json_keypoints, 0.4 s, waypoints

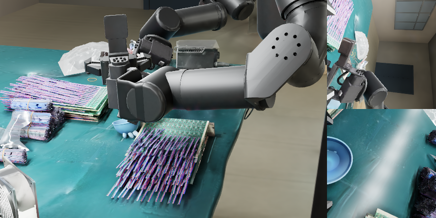R 345 131 22, 21 48 -85, 58 -76 -28, 107. L 330 192 223, 44 -90 -5, -89 -44 5, 107. Camera -139 1218 561, 30 -87 -38, -94 -33 0
{"right": {"points": [319.3, 72.6, 123.9, 308.1, 178.7, 40.1, 381.9, 82.4, 4.0]}, "left": {"points": [277.2, 299.4, 230.0, 273.7, 163.8, 226.9, 386.9, 220.1, 220.1]}}

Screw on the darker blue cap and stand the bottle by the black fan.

{"right": {"points": [317.4, 76.5, 123.5, 311.9, 176.6, 38.4, 374.7, 94.9, 6.5]}, "left": {"points": [277.5, 299.3, 230.2, 273.8, 163.7, 227.0, 387.1, 219.9, 220.2]}}
